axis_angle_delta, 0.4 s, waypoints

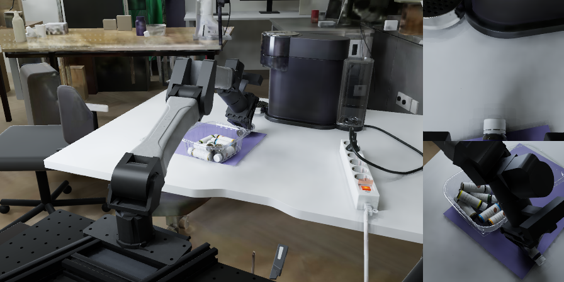R 662 80 18, 72 -12 -69, -16 -99 1, 20. Camera -466 -406 500, 81 44 -39, 48 -88 0

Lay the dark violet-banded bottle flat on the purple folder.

position: -0.1 0.1 -0.1; rotation: 0.69 0.37 0.62 0.7; gripper: 3.9
